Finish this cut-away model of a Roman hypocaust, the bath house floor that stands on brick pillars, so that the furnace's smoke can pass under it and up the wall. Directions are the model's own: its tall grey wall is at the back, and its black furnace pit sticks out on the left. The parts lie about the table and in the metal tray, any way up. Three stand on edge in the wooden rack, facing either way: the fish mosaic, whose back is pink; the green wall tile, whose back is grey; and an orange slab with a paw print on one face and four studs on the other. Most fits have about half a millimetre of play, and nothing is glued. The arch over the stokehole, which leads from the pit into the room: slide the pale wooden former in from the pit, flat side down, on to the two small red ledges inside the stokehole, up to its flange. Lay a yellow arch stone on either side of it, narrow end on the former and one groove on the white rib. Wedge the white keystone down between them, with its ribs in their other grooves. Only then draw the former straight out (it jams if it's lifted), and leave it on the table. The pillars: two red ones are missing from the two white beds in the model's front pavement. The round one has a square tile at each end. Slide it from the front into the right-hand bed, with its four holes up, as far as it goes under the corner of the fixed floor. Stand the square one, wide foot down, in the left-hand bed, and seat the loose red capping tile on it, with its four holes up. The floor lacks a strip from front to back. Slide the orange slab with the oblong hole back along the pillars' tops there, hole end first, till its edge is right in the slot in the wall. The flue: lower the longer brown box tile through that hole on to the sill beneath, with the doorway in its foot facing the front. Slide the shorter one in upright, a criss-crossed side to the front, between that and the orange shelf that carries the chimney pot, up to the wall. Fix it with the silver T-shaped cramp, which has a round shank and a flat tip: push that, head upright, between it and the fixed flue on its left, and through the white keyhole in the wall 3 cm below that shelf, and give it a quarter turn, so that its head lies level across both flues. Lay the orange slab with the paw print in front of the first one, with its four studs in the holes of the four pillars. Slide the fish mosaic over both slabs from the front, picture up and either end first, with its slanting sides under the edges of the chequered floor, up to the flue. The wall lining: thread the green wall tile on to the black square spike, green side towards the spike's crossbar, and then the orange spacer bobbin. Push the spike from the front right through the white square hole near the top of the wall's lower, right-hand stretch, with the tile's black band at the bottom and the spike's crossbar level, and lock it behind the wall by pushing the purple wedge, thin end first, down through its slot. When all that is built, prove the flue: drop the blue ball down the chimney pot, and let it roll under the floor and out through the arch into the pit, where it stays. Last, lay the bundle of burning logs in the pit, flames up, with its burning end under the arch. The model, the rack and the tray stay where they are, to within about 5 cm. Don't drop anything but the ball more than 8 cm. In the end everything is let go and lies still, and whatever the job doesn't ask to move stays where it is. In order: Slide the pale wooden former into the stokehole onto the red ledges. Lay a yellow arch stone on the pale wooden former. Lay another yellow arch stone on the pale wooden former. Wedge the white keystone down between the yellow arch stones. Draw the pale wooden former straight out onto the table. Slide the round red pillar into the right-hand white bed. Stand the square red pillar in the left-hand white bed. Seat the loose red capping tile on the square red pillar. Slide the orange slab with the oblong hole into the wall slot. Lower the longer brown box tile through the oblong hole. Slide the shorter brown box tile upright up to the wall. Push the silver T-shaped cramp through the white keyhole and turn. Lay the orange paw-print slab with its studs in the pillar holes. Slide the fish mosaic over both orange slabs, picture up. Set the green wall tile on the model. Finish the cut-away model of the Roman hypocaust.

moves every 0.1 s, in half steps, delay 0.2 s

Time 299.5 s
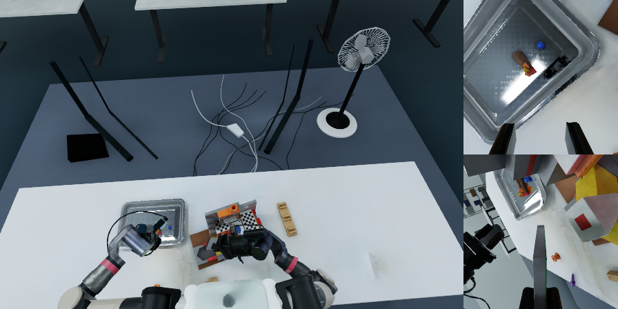C555 R471810339413548509541582460008e578786295 L404813356497594535576525439046e375746278

R494502496
hold
hold
hold
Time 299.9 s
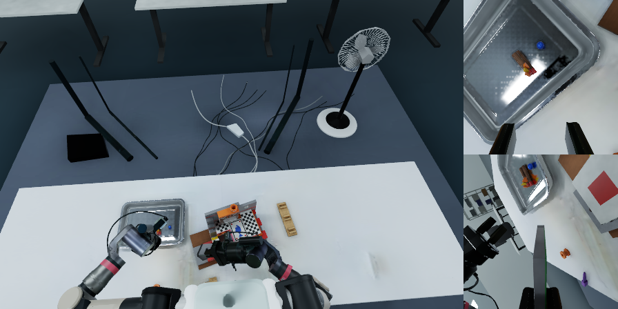C555 R467810337412546510538583459008e574789290 L404813356497594535576525439046e375747278

L500502500500502500500e500500498
L504510504504508498500e501502492
L509520509512514499500e501508484
L516530507516518501500e504514478
L524536504520524501500e504518472
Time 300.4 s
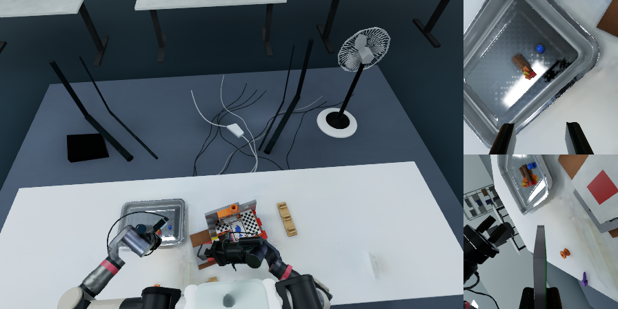C555 R467810337412545510538583458008e574789290 L405814358499592539572527437046e375747276

L532536502524530500500e506518466
L538536495526534500500e507518462
L545532489526534502500e509518461
L552528480526536502500e509518461
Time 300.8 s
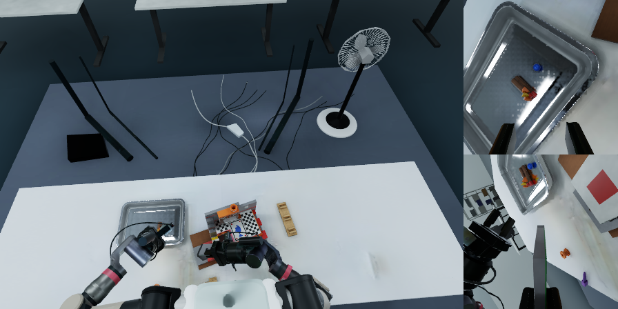C555 R467810337412545510538583458008e574789290 L411820360509583554558540429046e376750270

L558520474526536500500e509514459
L556516468524534500500e509512461
L554508468522532500500e510510465
L548506467518526499500e508506468
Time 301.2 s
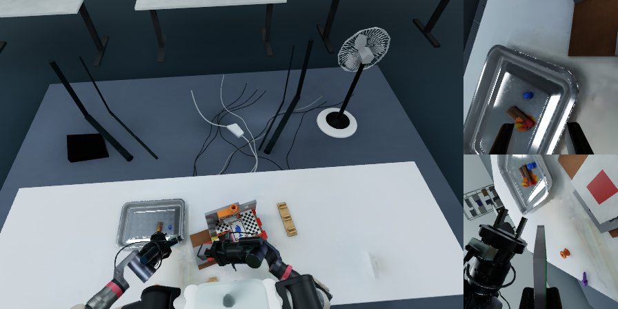C555 R467811337412545510538583458008e574789290 L422824356523572566538556426046e378753263

L538502473514518499500e506504476
L523502482508512501500e505502484
L511500491e502500494
L504500496
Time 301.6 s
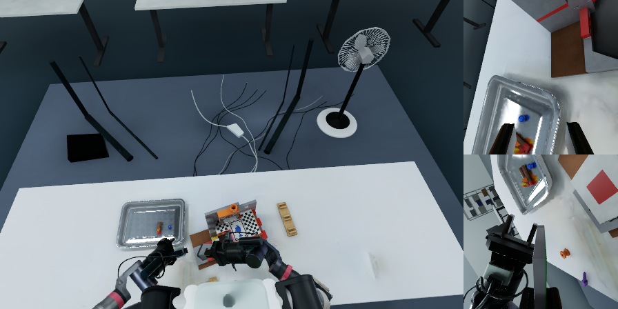C555 R467811337412545510538583458008e574789290 L429825351533565569527563428046e379754258

hold
hold
hold
L508500497504502496500e505506490
